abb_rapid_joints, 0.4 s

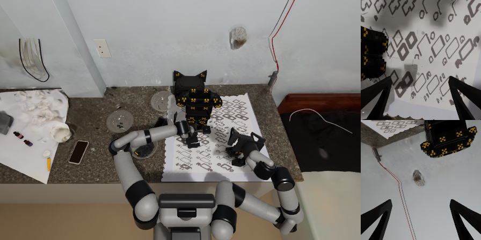R joints 27 75 123 -136 23 -47 -85, 274 -242 425, 93 0 -36, 10 96 27, 89. L joints -77 29 -68 -110 51 63 -25, 397 -72 125, 11 -34 -93, -99 -10 -8, 89. Camera -121 22 1140, 54 -1 -84, -1 -100 0
T_ROB_R: MoveAbsJ [26.6,75.2,123.1,-136.3,22.6,-47.4,-84.8], vmax, fine, tool0;
T_ROB_R: g_MoveTo 88.6;
T_ROB_L: MoveAbsJ [-77.4,28.6,-68.0,-110.4,51.3,63.1,-25.5], vmax, fine, tool0;
T_ROB_L: g_MoveTo 89.0;

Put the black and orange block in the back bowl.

T_ROB_R: g_MoveTo 90.0;
T_ROB_L: MoveAbsJ [-73.6,17.2,-65.1,-105.1,56.0,66.1,-17.5], vmax, fine, tool0;
T_ROB_L: g_MoveTo 90.0;
